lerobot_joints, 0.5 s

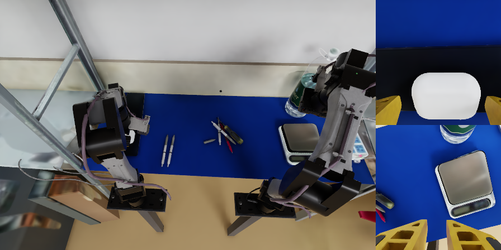R joints -25 71 85 -79 -4 -9, 241 -330 268, 40 -10 -91, -26 -97 -1, 16. L joints 17 93 54 -50 0 106, 256 308 38, 1 1 -100, -100 -1 -1, 76. Camera -198 32 828, 54 3 -84, 5 -100 -1
{"right_j1.pos": -25.4, "right_j2.pos": 71.5, "right_j3.pos": 84.6, "right_j4.pos": -79.1, "right_j5.pos": -4.2, "right_j6.pos": -9.2, "right_grip.pos": 17, "left_j1.pos": 16.5, "left_j2.pos": 93.3, "left_j3.pos": 54.0, "left_j4.pos": -50.1, "left_j5.pos": 0.1, "left_j6.pos": 105.9, "left_grip.pos": 80}

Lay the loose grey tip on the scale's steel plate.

{"right_j1.pos": -13.8, "right_j2.pos": 70.4, "right_j3.pos": 80.3, "right_j4.pos": -78.8, "right_j5.pos": 2.9, "right_j6.pos": 7.0, "right_grip.pos": 32, "left_j1.pos": 17.9, "left_j2.pos": 85.8, "left_j3.pos": 63.3, "left_j4.pos": -61.8, "left_j5.pos": 1.3, "left_j6.pos": 99.8, "left_grip.pos": 82}
